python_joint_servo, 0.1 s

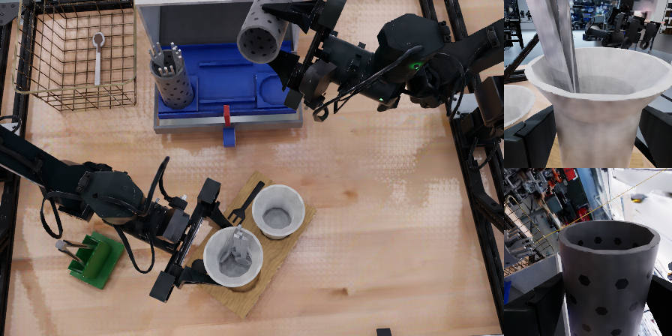R joints 4 80 33 55 31 -71, 66 -55 287, 46 88 12, 29 -28 92, 58. L joints -26 109 44 57 2 -2, -229 13 159, -46 -88 -13, -89 46 4, 58. Camera -312 -15 791, 33 -1 -94, -7 -100 -1
right.servo_j([0.073, 1.404, 0.582, 0.956, 0.539, -1.234])
right.gripper.move(0.058)
left.servo_j([-0.447, 1.897, 0.764, 1.000, 0.031, -0.033])
left.gripper.move(0.058)

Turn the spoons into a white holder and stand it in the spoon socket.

right.servo_j([0.042, 1.421, 0.516, 0.959, 0.524, -0.838])
right.gripper.move(0.044)
left.servo_j([-0.461, 1.997, 0.778, 1.079, 0.012, -0.010])
left.gripper.move(0.044)
